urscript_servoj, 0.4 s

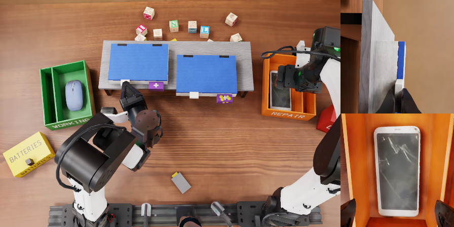R joints -14 105 76 -50 -4 -6, 373 -332 92, 20 3 -98, -14 -99 -6, 77. L joints -35 112 24 79 -58 -98, 369 165 118, 92 39 -9, 8 3 100, 8. Camera 24 27 902, 31 1 -95, -2 -100 -2
servoj([-0.2476, 1.8343, 1.3316, -0.8705, -0.0716, -0.1018]) # right
rq_move(48) # right
servoj([-0.6124, 1.9553, 0.4154, 1.3737, -1.0047, -1.7134]) # left
rq_move(233) # left

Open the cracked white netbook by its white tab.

rq_move(49) # right
servoj([-0.6369, 1.9418, 0.3729, 1.3967, -1.0292, -1.7207]) # left
rq_move(243) # left
